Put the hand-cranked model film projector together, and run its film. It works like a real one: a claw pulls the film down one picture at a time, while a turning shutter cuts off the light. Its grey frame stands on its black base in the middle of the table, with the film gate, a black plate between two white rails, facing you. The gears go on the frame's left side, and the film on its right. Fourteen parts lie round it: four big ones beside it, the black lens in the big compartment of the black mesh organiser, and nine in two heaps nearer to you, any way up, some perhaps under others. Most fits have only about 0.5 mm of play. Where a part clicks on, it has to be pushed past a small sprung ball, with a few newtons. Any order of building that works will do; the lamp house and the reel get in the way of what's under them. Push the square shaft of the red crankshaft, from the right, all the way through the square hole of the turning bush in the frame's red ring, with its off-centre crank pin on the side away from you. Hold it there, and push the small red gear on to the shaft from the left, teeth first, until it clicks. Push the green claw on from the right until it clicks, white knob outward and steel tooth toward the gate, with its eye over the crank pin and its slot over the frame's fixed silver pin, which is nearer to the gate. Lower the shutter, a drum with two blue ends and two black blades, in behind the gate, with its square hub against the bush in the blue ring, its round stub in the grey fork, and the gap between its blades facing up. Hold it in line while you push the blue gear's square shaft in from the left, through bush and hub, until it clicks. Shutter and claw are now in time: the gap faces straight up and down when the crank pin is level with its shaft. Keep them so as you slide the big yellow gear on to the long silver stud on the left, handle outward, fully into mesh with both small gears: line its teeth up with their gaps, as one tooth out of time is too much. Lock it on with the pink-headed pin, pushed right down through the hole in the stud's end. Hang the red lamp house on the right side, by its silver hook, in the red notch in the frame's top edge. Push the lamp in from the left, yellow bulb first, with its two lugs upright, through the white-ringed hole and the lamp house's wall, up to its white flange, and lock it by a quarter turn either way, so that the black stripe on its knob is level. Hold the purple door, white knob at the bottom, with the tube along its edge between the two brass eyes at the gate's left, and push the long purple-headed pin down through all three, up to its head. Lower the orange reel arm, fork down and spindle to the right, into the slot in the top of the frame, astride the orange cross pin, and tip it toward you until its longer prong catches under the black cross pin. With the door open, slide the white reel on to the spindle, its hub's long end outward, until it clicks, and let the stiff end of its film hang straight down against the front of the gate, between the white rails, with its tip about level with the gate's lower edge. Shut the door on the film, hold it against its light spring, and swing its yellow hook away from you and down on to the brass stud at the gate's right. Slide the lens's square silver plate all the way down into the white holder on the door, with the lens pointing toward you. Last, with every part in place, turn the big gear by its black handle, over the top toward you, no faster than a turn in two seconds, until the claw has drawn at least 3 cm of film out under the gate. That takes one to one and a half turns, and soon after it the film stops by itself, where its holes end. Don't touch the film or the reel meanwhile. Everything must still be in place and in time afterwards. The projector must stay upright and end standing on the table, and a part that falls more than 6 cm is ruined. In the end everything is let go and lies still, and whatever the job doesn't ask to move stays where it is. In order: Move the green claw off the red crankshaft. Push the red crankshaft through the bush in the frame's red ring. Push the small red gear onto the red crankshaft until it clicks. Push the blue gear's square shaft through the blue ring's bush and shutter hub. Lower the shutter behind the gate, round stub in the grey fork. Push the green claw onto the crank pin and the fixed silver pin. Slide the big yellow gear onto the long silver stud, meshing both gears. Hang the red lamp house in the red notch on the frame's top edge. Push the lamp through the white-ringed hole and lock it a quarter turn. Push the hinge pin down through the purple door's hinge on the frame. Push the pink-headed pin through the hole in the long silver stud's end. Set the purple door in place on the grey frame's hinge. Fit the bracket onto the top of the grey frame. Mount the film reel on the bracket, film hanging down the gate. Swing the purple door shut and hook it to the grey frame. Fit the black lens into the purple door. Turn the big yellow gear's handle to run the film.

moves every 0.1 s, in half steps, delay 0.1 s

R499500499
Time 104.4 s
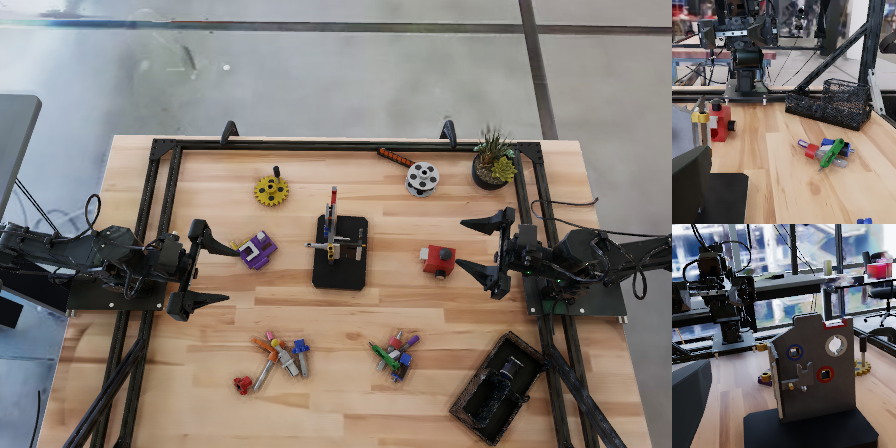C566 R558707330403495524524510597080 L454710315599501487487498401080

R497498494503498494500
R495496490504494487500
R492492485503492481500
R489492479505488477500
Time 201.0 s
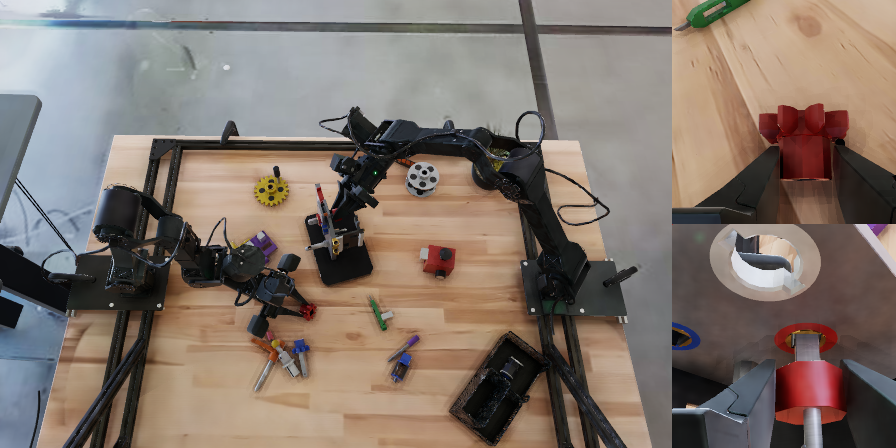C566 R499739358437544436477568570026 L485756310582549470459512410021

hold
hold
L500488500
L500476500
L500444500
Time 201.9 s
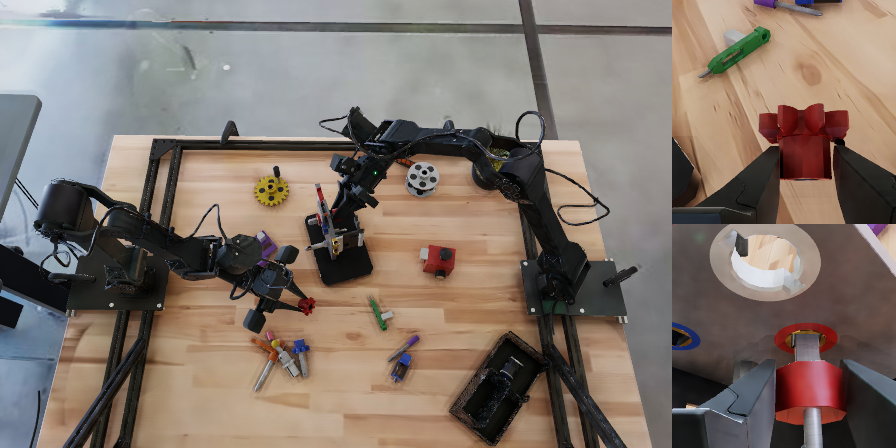C566 R499739358437544436477568570026 L485744310581550470459512410021

hold
hold
hold
hold
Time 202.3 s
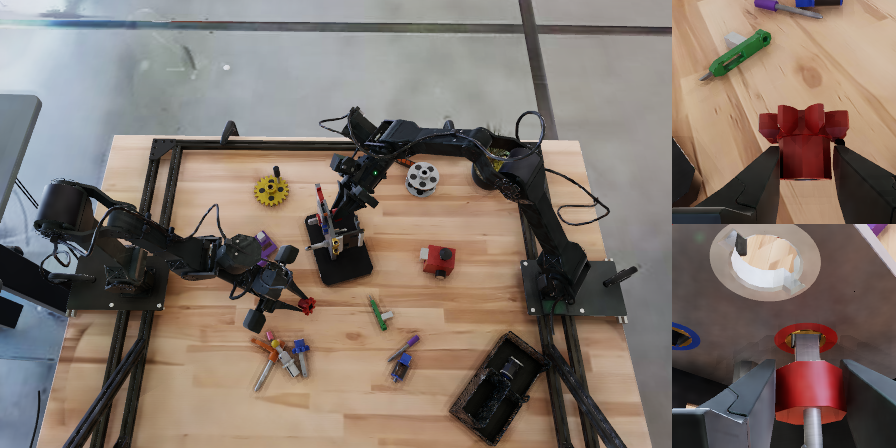C566 R499739358437544436477568570026 L485744310581549470459512410021

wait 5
L499498507499498501490
L490498526496492507490
L478496548493482513490
L464498565489476517490
L453500571487472520490
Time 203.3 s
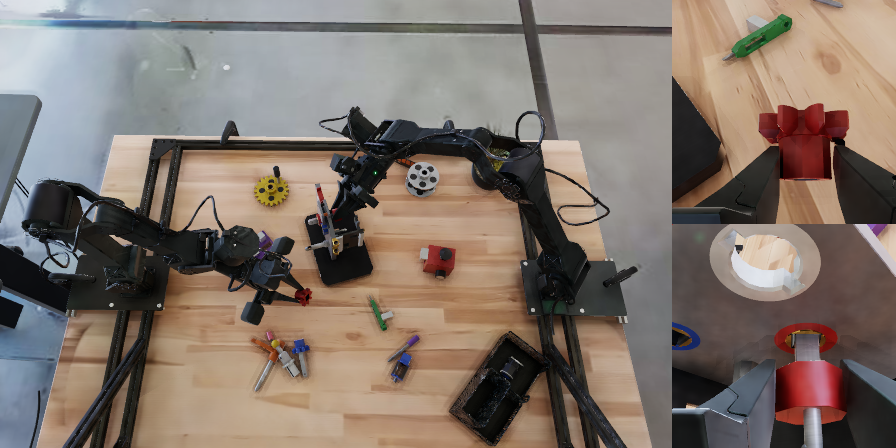C566 R499739358437544436477568570026 L482743316581553475466507406021

L446502567485470522490
L447502557485472519490
L455502543486478515490
L470502524492486509490
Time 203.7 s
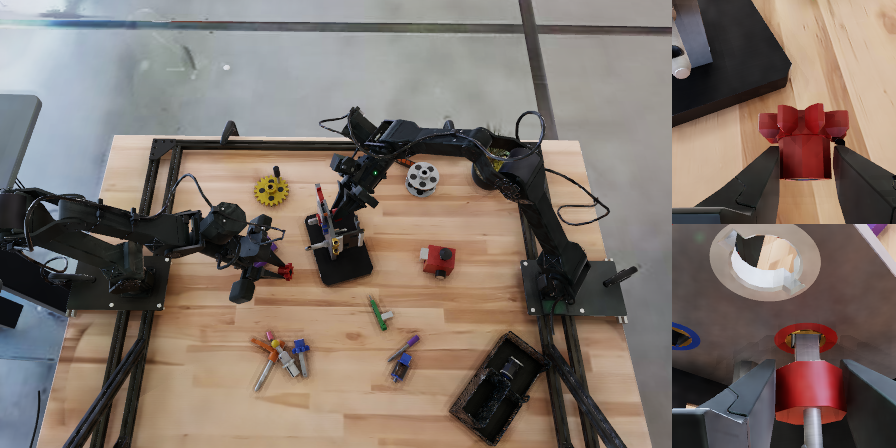C566 R499739358437544436477568570026 L472743329577562485485495401021

L486500509497494503490
hold
hold
hold
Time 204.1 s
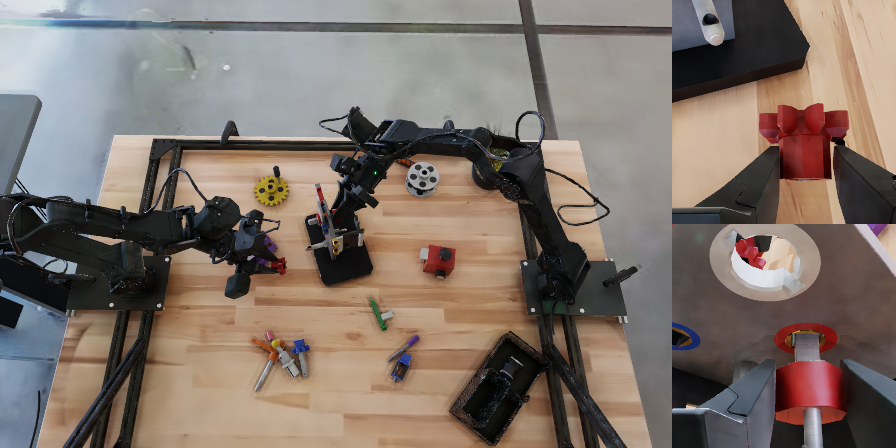C566 R499739358437544436477568570026 L469743331576564487490492401021

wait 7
L506498511496496504490
L516490542489480512490
L526482575481464521490
L525480594476454524490
L518482593477456522490
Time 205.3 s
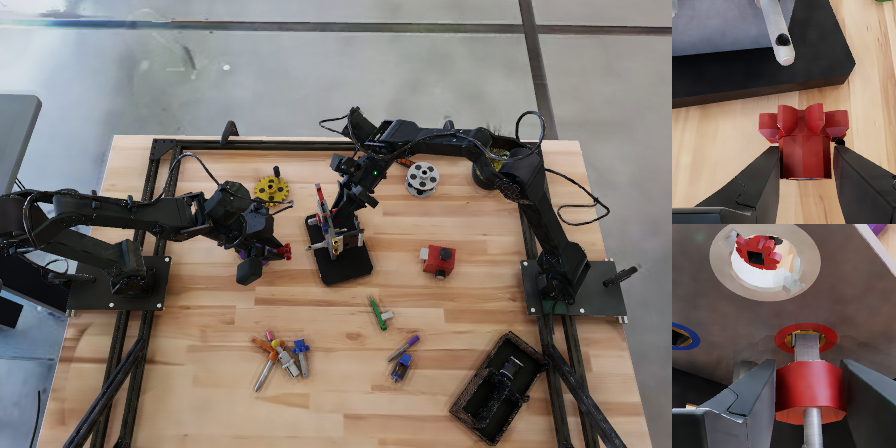C566 R499739358437544436477568570026 L473741341571570494508483402021

L510486563484470515490
L503494527490486507490
L500500506
hold
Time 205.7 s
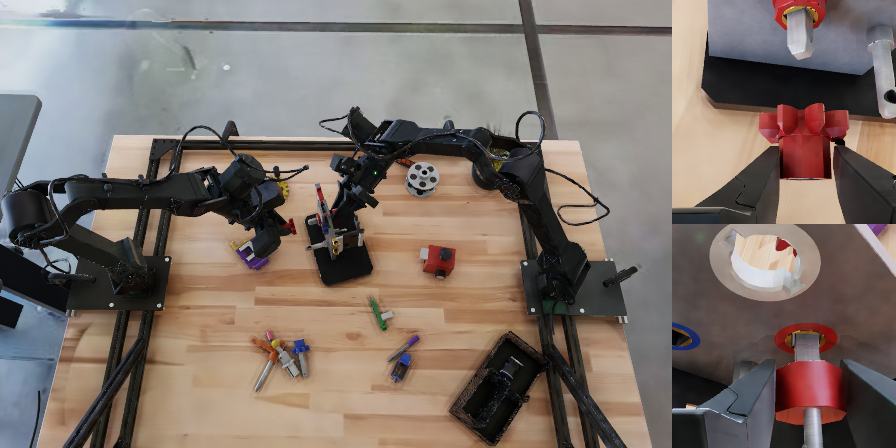C566 R499739358437544436477568570026 L474739351565576499527476407021

hold
hold
R500500500500500500514
R501500501500500500508
R500500500500500500506
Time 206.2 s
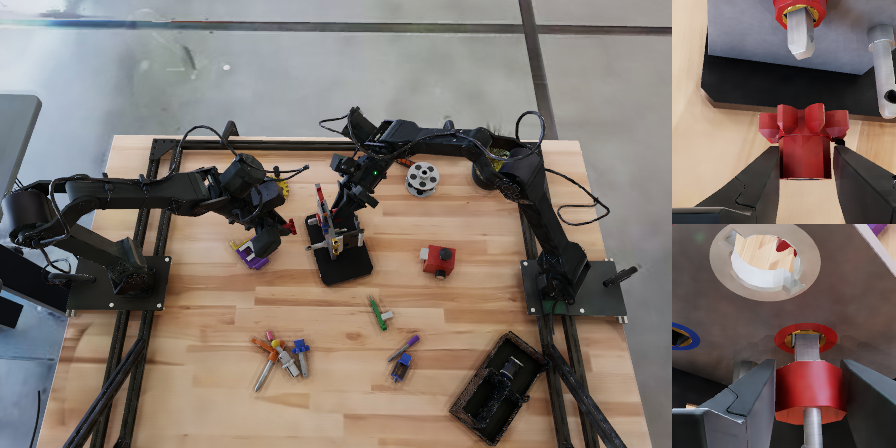C566 R499739358437544436477568570034 L475739351565576499527475407021

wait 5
R504500501
R507500501
R509500502
R509500502
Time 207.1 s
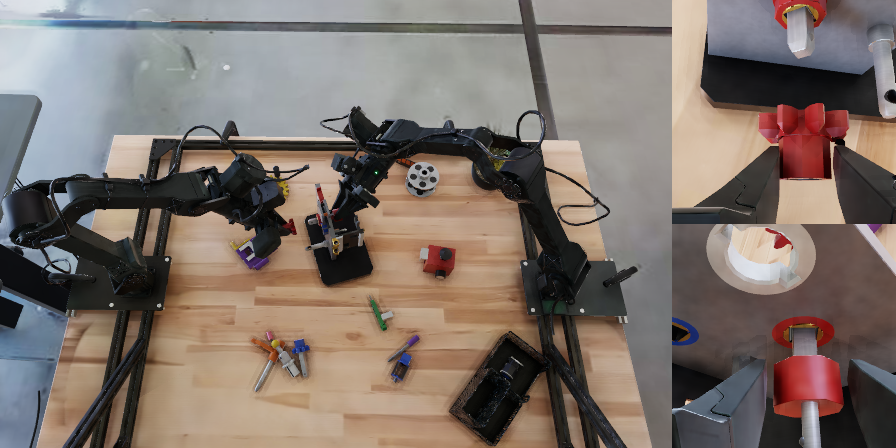C566 R500739358437544436478568569034 L475739351565576499527475407021

R507500501
R504500501
hold
hold
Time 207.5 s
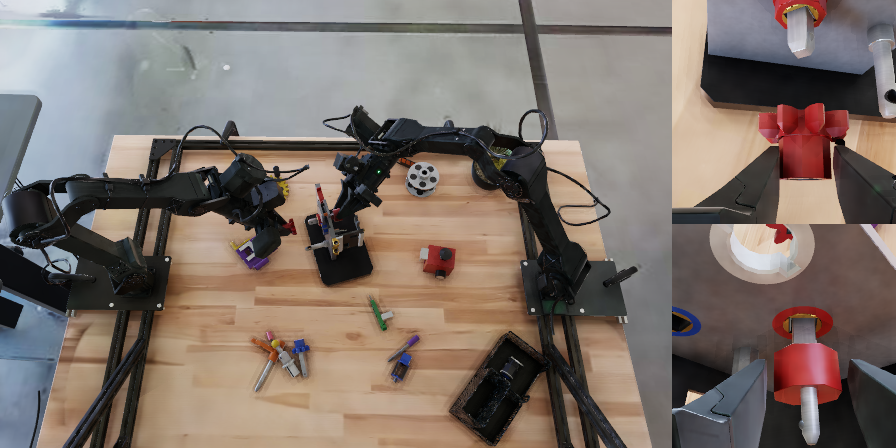C566 R501739358437544436478568569034 L475739351565576499527475407021

hold
hold
R500500497500500500466
R499500499500500500466
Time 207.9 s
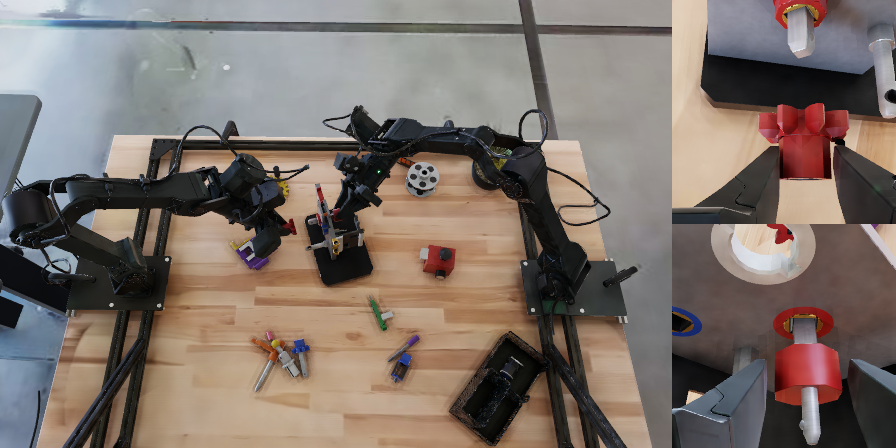C566 R501739358437544436477568569030 L475739351565576499527475407021

R500500500500500500475
R500500500500500500475
R500502500500500500475
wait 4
R496500499
R494498497
R491498498
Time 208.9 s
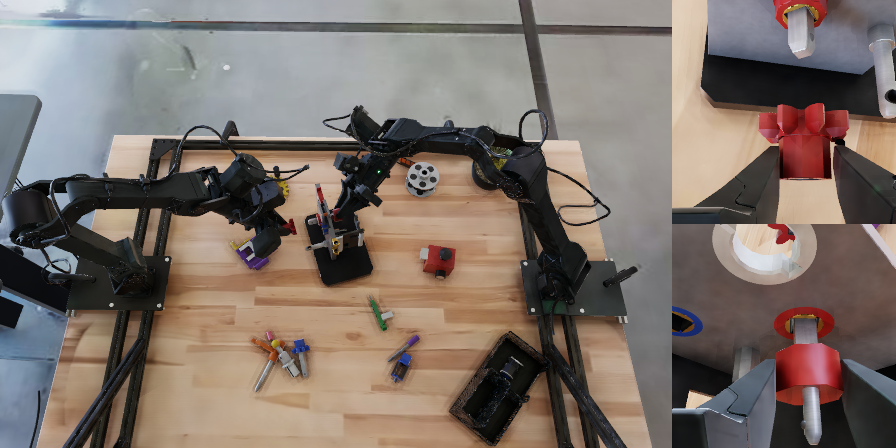C566 R500739358437544436478569569026 L475739351565576499527475407021

R489500498
R491500498
R493500499
R491498498
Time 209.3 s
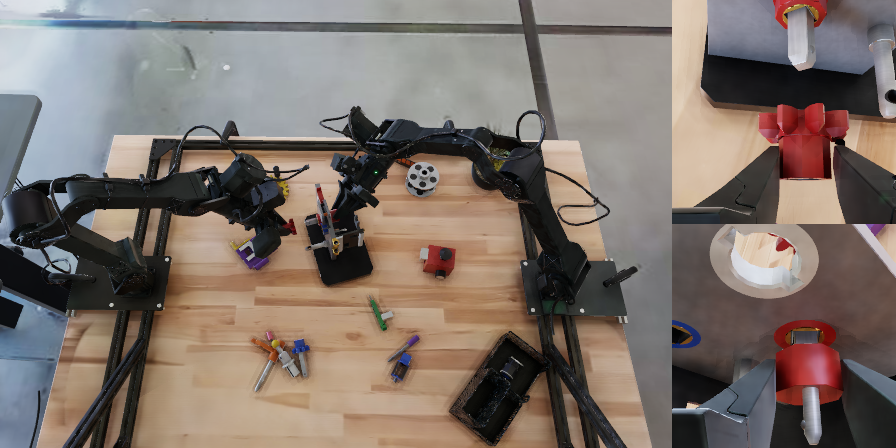C566 R499739358437544436477568569026 L475739351565576499527475407021

R490498496
R489500498
R493500499
R496500499
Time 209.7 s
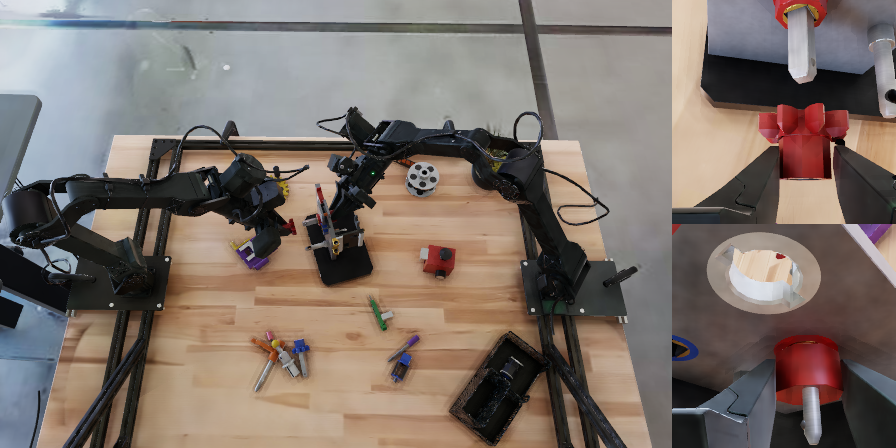C566 R497739357437544436477568569026 L475739351565576499527475407021

hold
hold
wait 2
L511502502
L521502506
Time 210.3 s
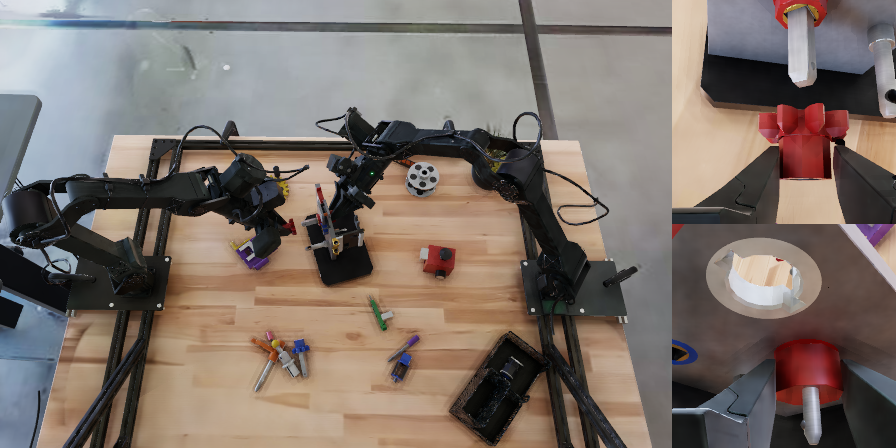C566 R497739357437544436477568570026 L475739351565576499527475407021

L523500505
L520498505
L517498505
L517496505
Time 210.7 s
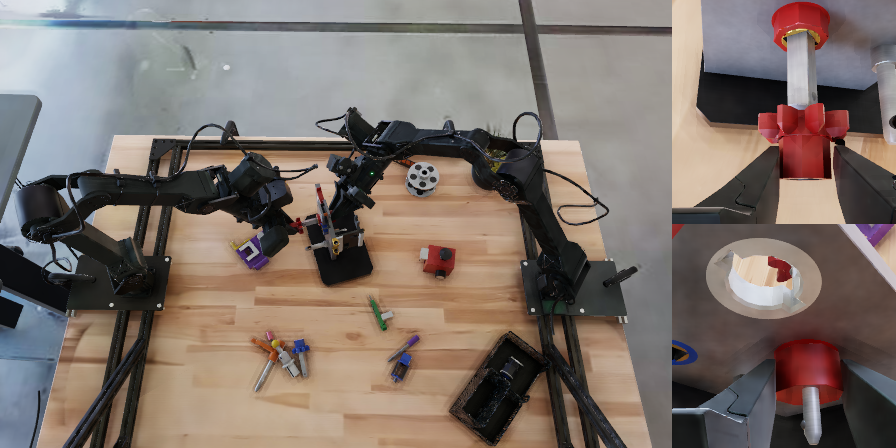C566 R497739357437544436477568569026 L478740352565576499527475407021

L517498505500500497490
L521496506
L523496508
L527492509
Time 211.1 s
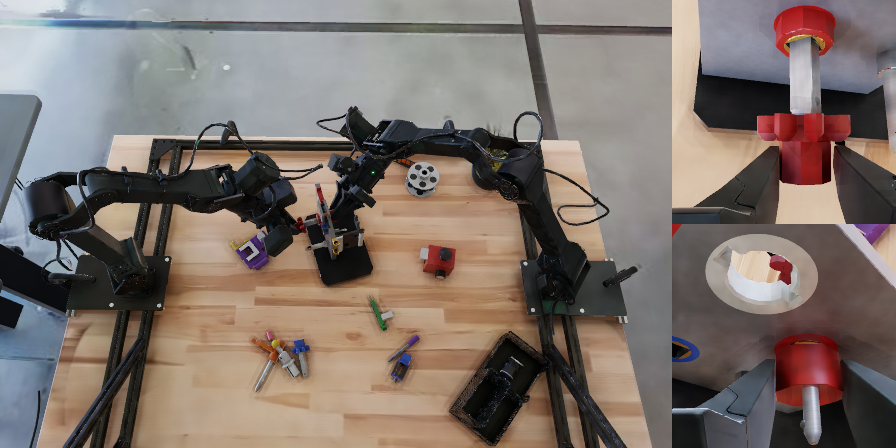C566 R498739358437544436479569569026 L481741353564577497528474407021

L526490507
R497502497 L523490508
R497500497 L523488508
R497500497 L523486508
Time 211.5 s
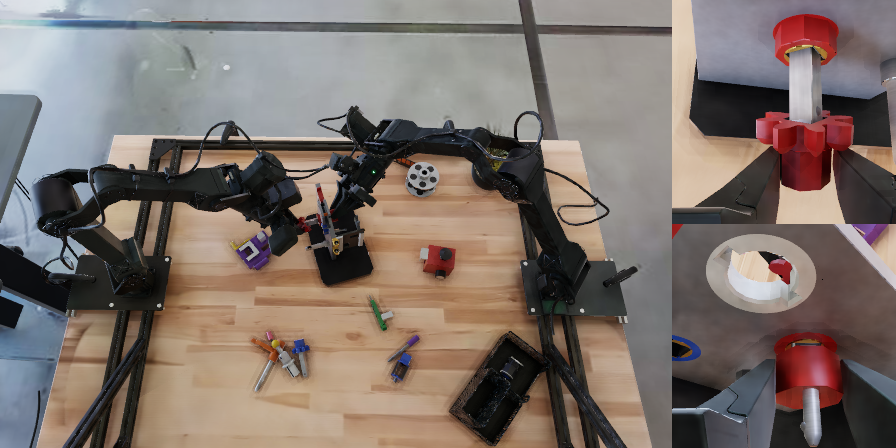C566 R498738358437543436479570568026 L482742353562578497528474408021

R496502496 L524488509
R496500496 L527486509503500494490
R494500497 L530488511503500494490
R494500495 L532488510503500494490
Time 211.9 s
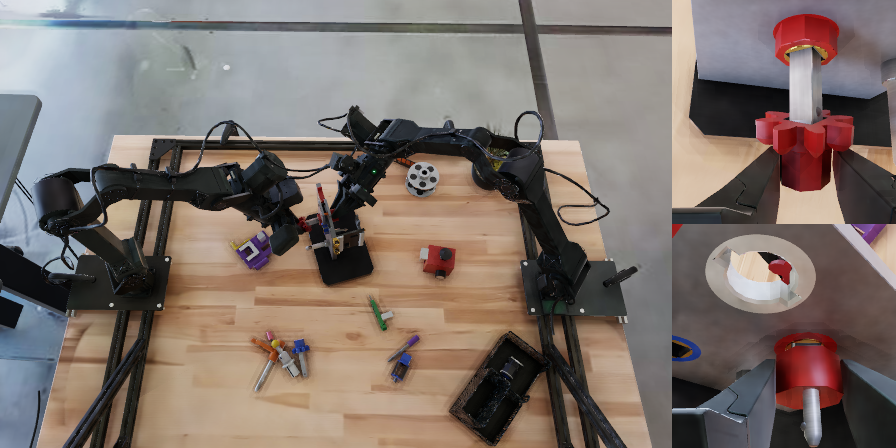C566 R498738358437543436479570568026 L482742353561579497529474408020

R494498495 L532488510503500494490
R494498497 L533488511504500493490
R496500496 L532488510504500493490
R494500495 L532490510503500494490
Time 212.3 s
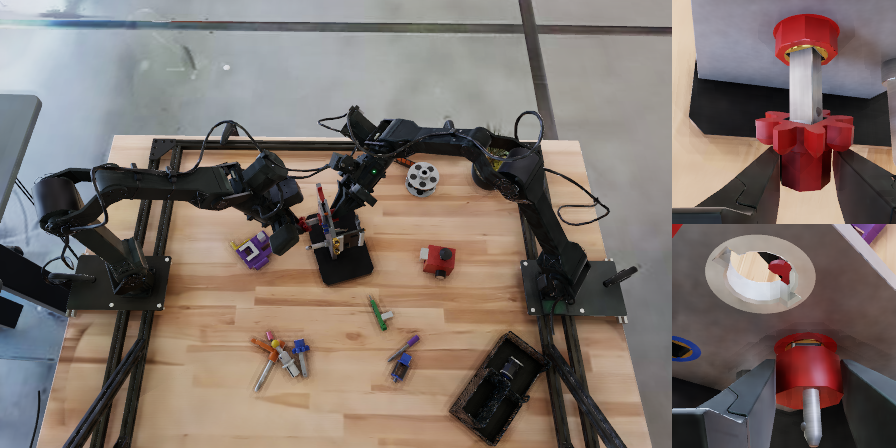C566 R498738358437543436479570568026 L482742353561579496529474408020

R494500495 L532490510503500494490
R494500497 L532488510504500493490
R494500495 L532488510503500494490
R493498496 L532490510503500494490
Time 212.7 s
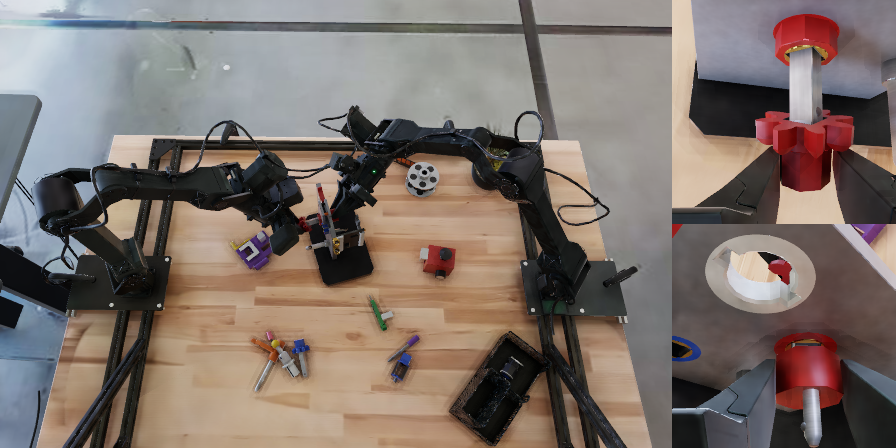C566 R498738358437543436479570568026 L482742353561579496529474408020

R494500495 L530488509503500494490
R494498495 L530490511503500494490
R494500495 L532488510504500493490
R494500495 L532488510504500493490
R494500495 L530490509503500494490
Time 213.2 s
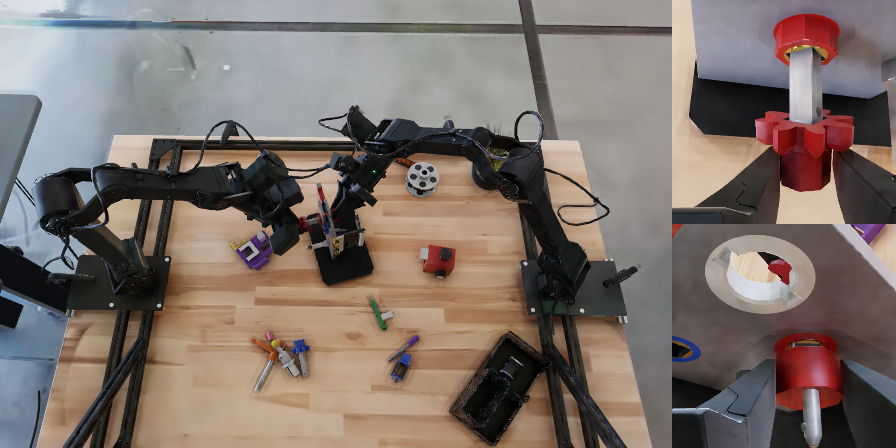C566 R498738358437543436479570568026 L482742353561579497529474408020

R494500495 L530490509503500494490
R494498495 L530488509504502493490
R494500495 L530488509504502493490
R494500495 L532488510503500494490
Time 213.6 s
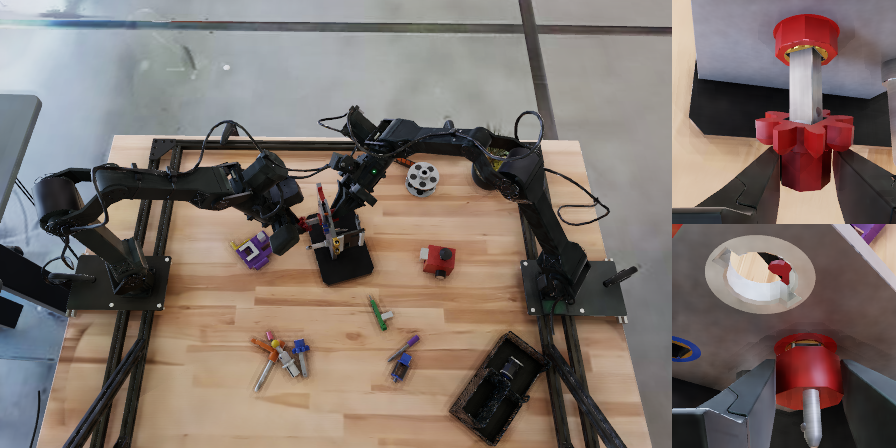C566 R498738358437543436479570568026 L482742353561579496528474408020

R494500495 L532488510503500494490
R494500495 L530488509504500493490
R494500495 L529488507504500493490
R494500495 L529490507503500494490
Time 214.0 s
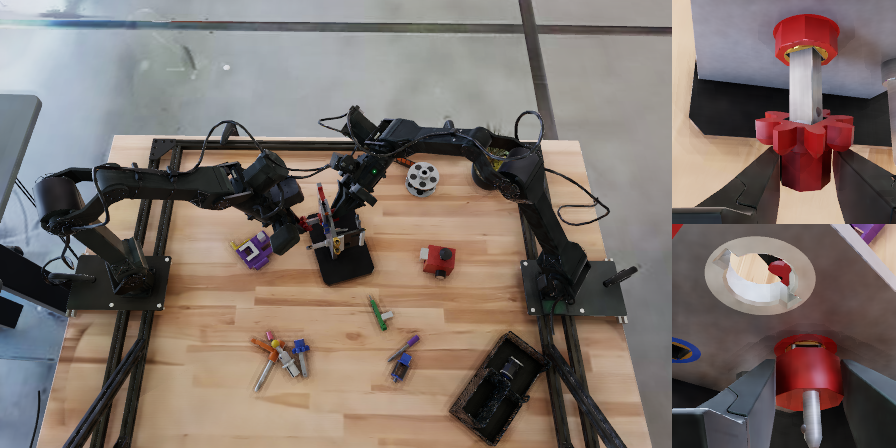C566 R498738358437543436479570568026 L482742353561579497528474408020

R494500495 L530488509503500494490
R494500495 L530486509504500493490
R494500495 L529488510503500494490
R494500495 L529488507503500494490
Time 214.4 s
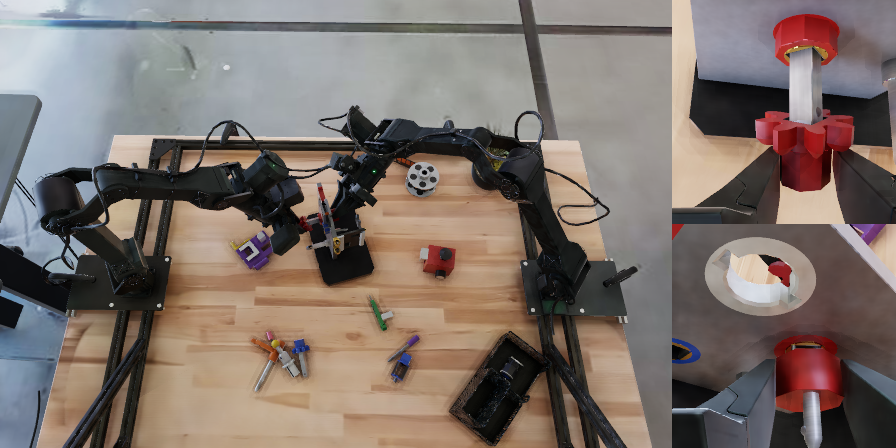C566 R498738358437543436479570568026 L482742353561579497528474408020

R494500495 L519488506504500493490
R494500495 L506490503503500494490
R494500495 L496490499503500494490
R494500495 L489490498503500494490
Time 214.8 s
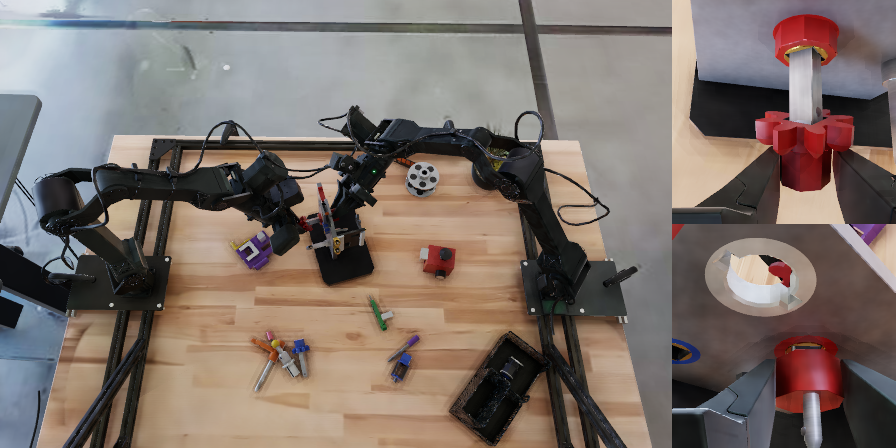C566 R498738358437544436479570568026 L482742353562578497528474408020

R496500496 L484490496
L486490498
L487490496
L491492498
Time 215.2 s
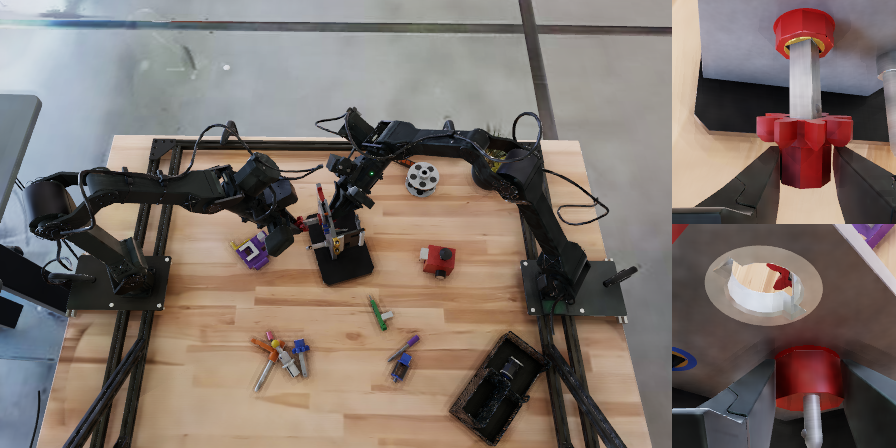C566 R497739357437544436477568570026 L480741353564577499528475407020

L494494497
L494496497
L491496498
L491498498
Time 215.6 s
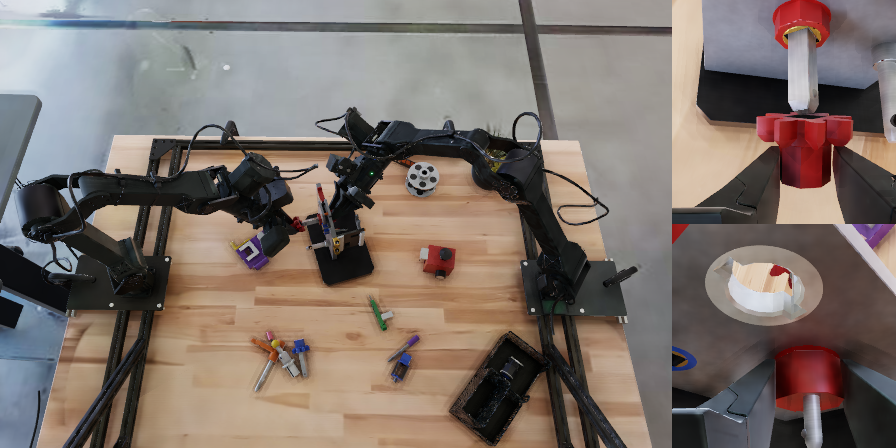C566 R497739357437544436477568570026 L478739352565576499528475407020

L491498498
L493500499
L496500499
hold
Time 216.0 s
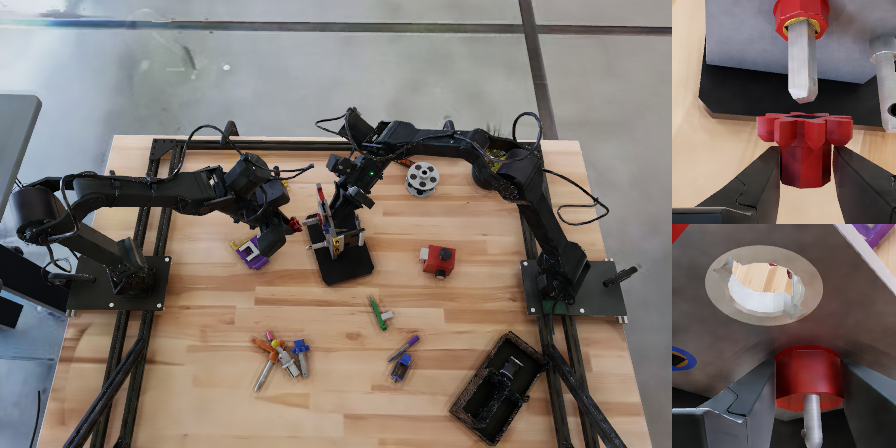C566 R497739357437544436477568570026 L477739352565576499528475407020

hold
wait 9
L491502481500502500490
L480502460501504501490
L486508444506512500490
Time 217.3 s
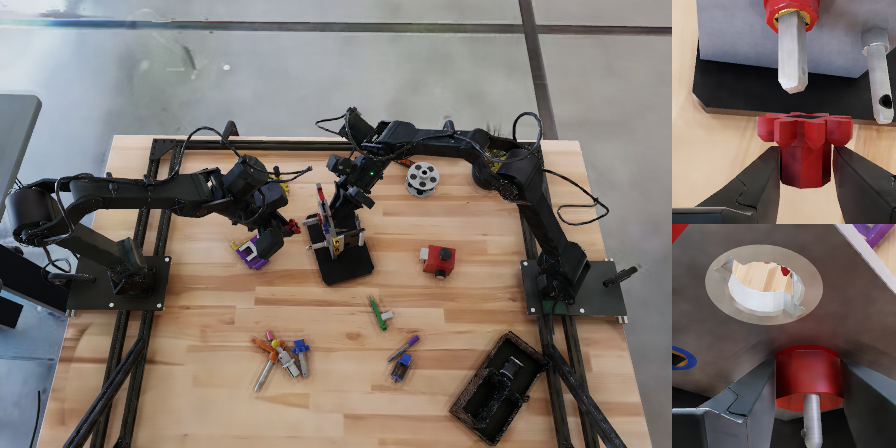C566 R497739357437544436477568570026 L476739349566575498526475407020

L497512438507518498490
L510516439507524498490
L520516443510528498490
L527518444513530498490
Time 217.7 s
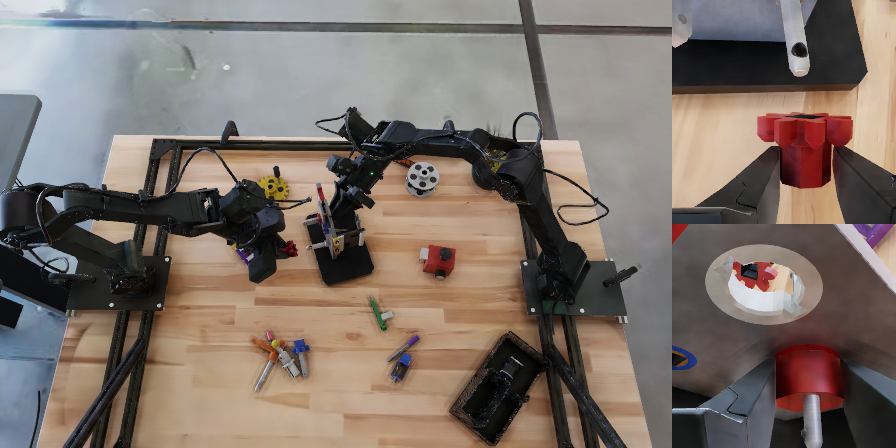C566 R497739357437544436477568570026 L476742337566575493513479403020

L531522439513534498490
L531522436513534495490
L530522435513534495490
L515514460507520498490
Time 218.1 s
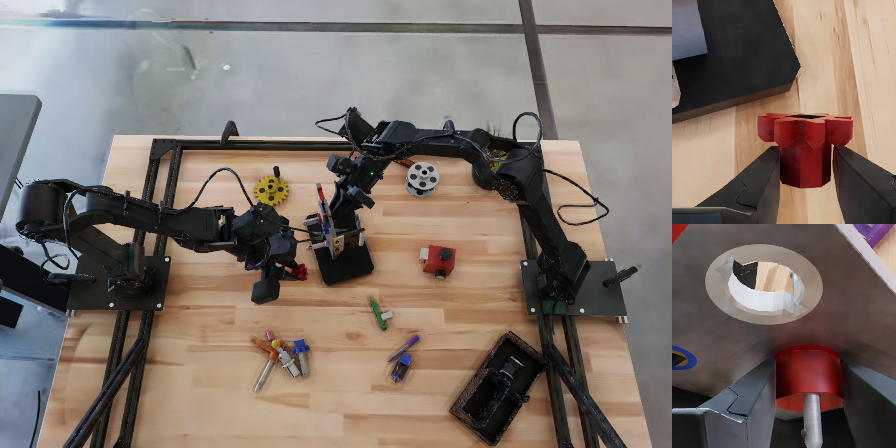C566 R497739357437544436477568570026 L482747324564575483487488402020

L511514467506516497490
L514516464507518495490
L514516458506520497490
L509510476504512498490
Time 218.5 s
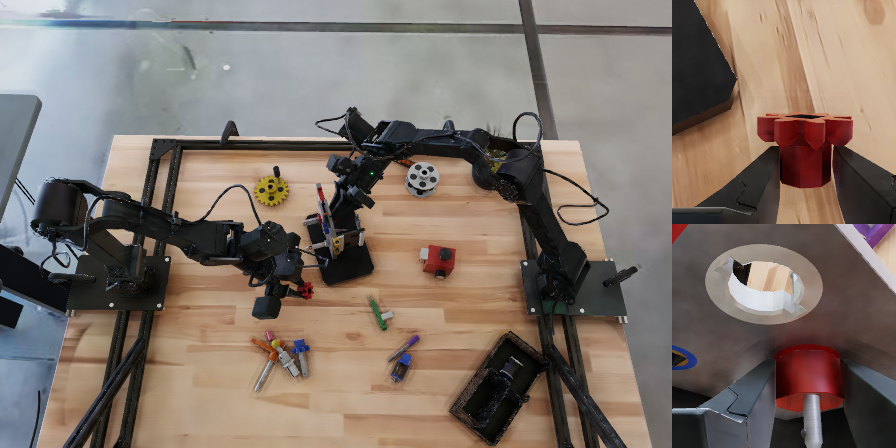C566 R497739357437544436477568570026 L484749318563574478476492403020

L505512486504506498490
L505518488503506500490
L504520490501506499490
L503512494
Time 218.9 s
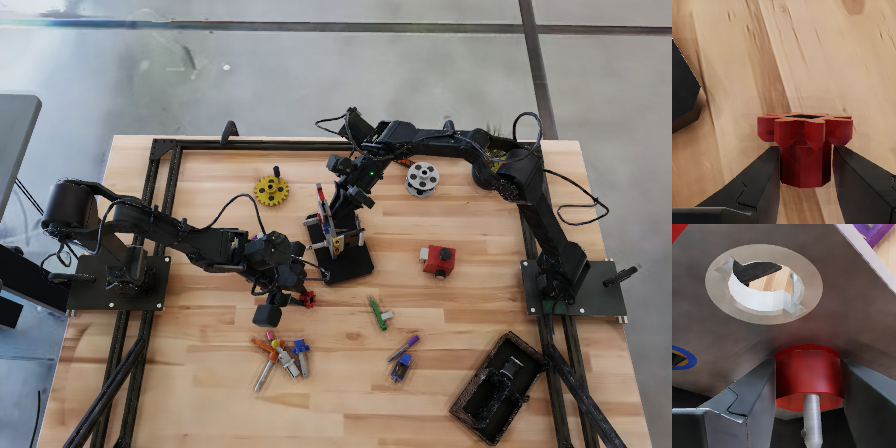C566 R497739357437544436477568570026 L484753314562574476471494405020

L501510496
L501510499
L501510499
L500510500
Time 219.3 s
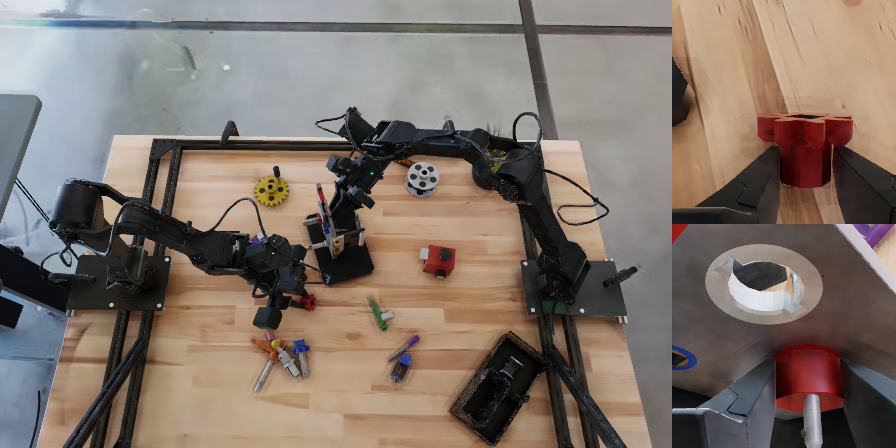C566 R497739357437544436477568570026 L485755314563574476470494405020

L500512500
L500512500
L500508500
hold
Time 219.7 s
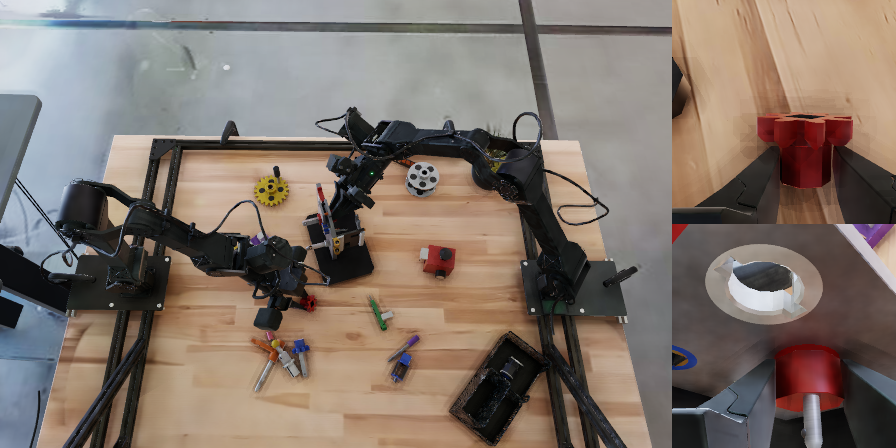C566 R497739357437544436477568570026 L485757314563574476470494405020

hold
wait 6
L500500500501502501514
L500500500501502501510
L500500500500500500508
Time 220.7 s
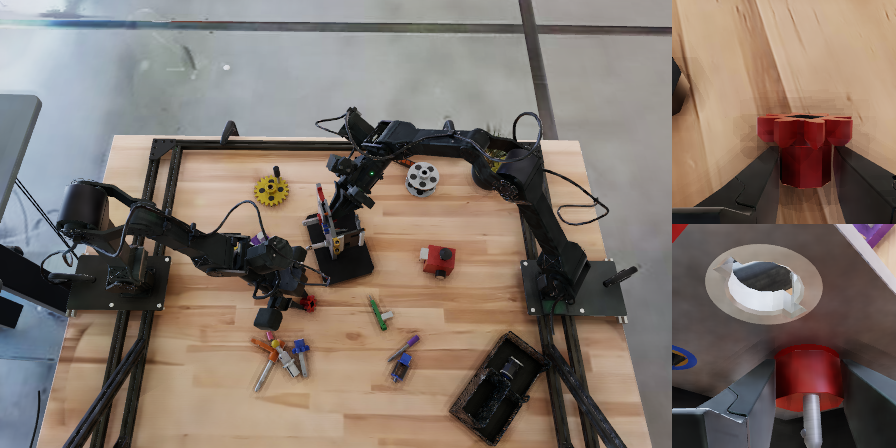C566 R497739357437544436477568570026 L485757314562574476469495405025

hold
hold
hold
hold
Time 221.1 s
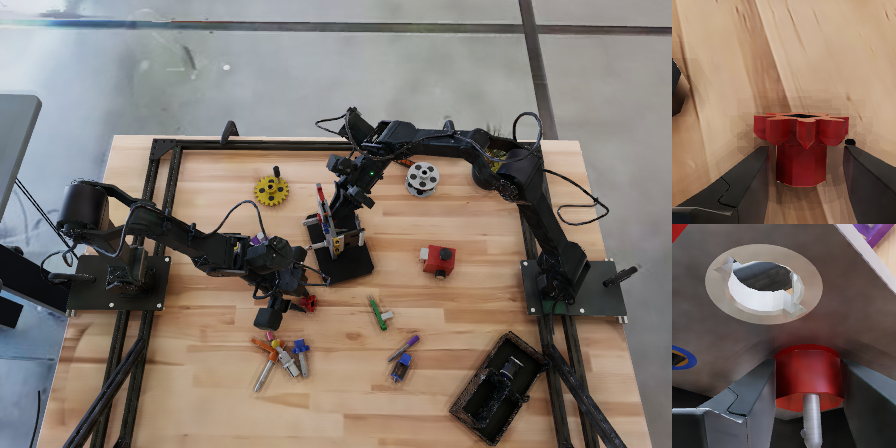C566 R497739357437544436477568570026 L485757314562574476469495405029

hold
L493492502
L486482506
L478472509500500497500
L476466511500500494500
L486466509498498482500
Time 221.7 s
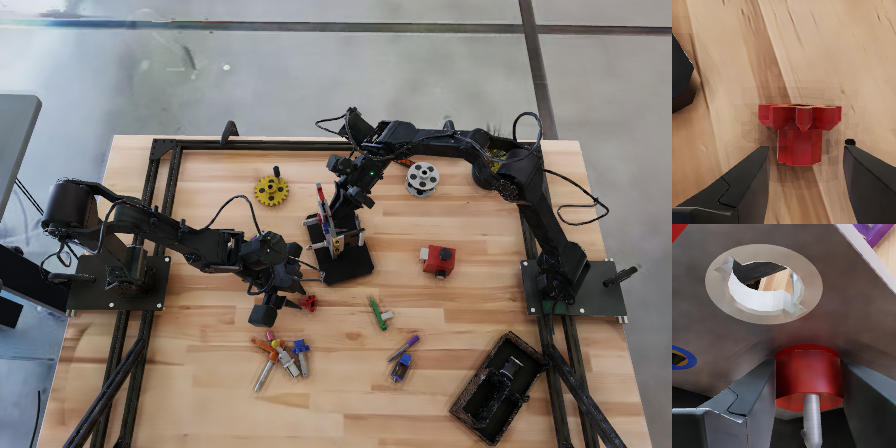C566 R497739357437544436477568570026 L482753315563574476469495405029

L496466507495496471500
L495492506493496466500
L495512506494498465500
L493514502496498478500
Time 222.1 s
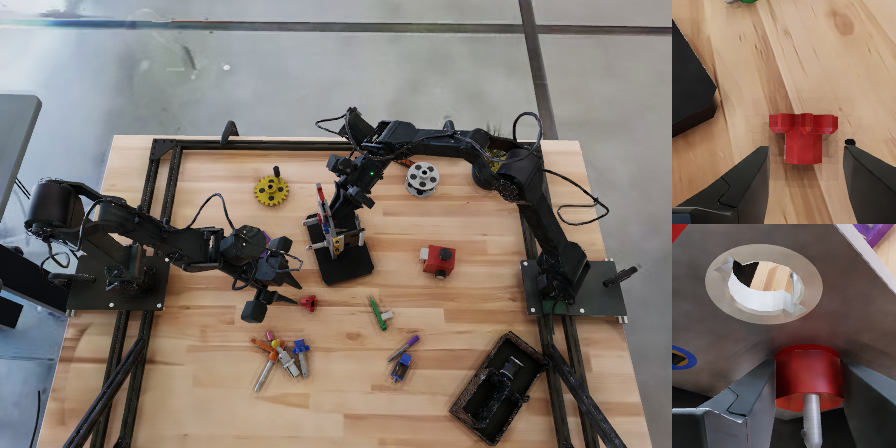C566 R497739357437544436477568570026 L480749316576560475471498404029

L489508500497500486500
L487506499498500490500
L486510501498500490500
L489506500500500492500
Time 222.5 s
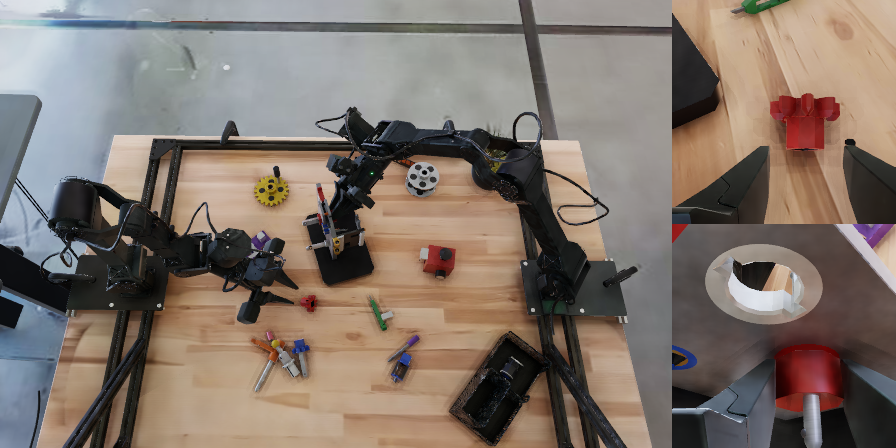C566 R497739357437544436477568570026 L478751317583550475471499404029

L489506500500500494500
L490502499498500493500
L490504499498500493500
L492504500498500493500
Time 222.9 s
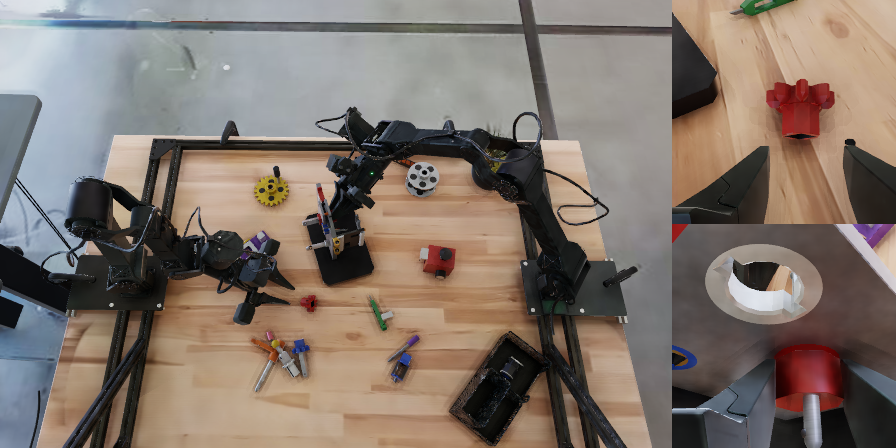C566 R497739357437544436477568570026 L476752317585546474471500404029

L494504500
hold
hold
hold
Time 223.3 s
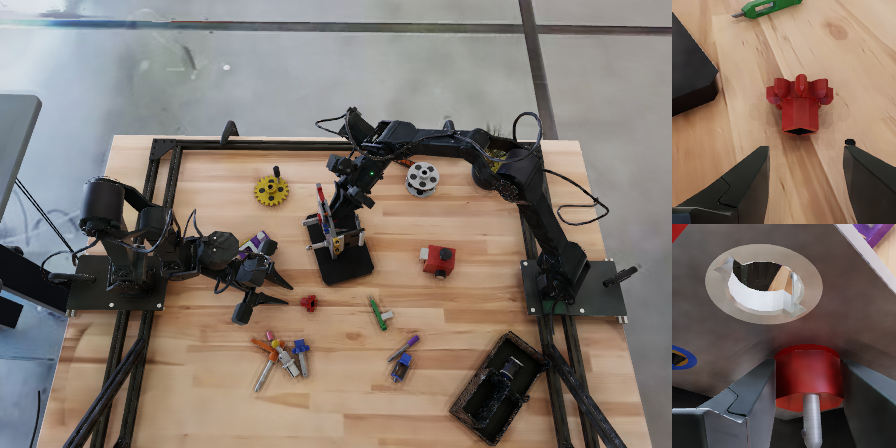C566 R497739357437544436477568570026 L476752317586543474471500404029

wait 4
L514506497500500500507
L528512493500500500507
L524508495
L520508496
L520510494
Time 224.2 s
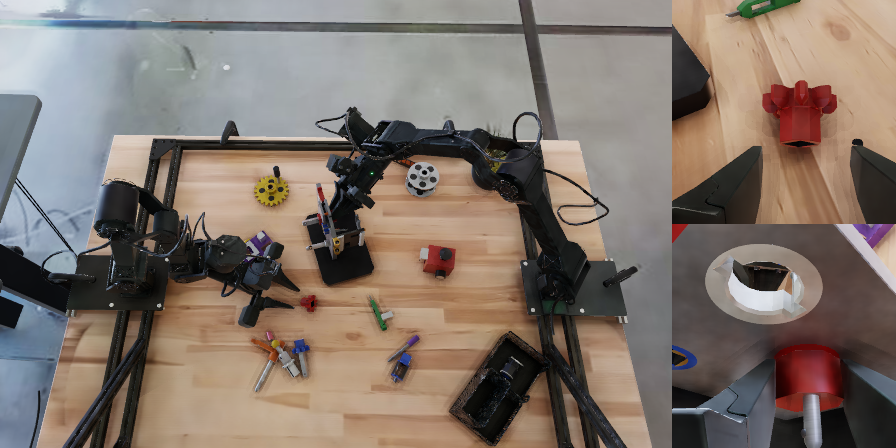C566 R497739357437544436477568570026 L480755316586544474471500404035

L521508495
L517506496
L513502498
L510502498
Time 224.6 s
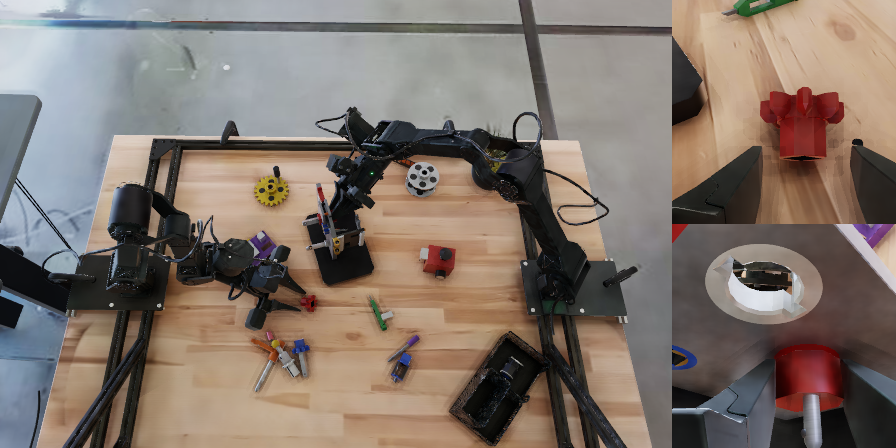C566 R497739357437544436477568570026 L483756315586544474471500404035

L508504497
L510504498
L510504498
L510504498
